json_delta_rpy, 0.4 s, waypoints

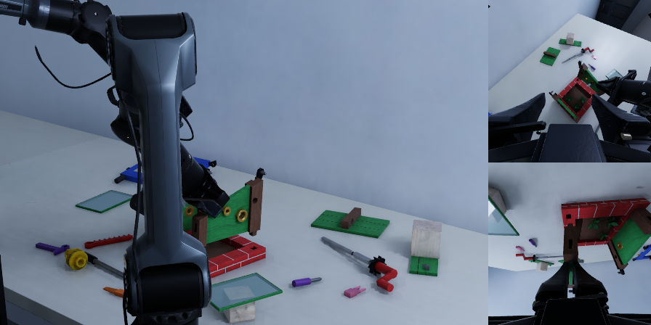R 299 -101 118, 62 -8 -78, 19 98 5, 8. L 358 26 242, 37 -56 -74, -83 -55 0, 87. Camera -577 -894 577, 73 61 -31, 64 -77 0

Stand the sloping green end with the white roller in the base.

{"right": {"position": {"x": 4.3, "y": 3.8, "z": -19.2}, "rotation": {"roll": -3.3, "pitch": -0.8, "yaw": 1.4}, "grip": 0.00}, "left": {"position": {"x": 0.0, "y": 0.0, "z": 0.1}}}
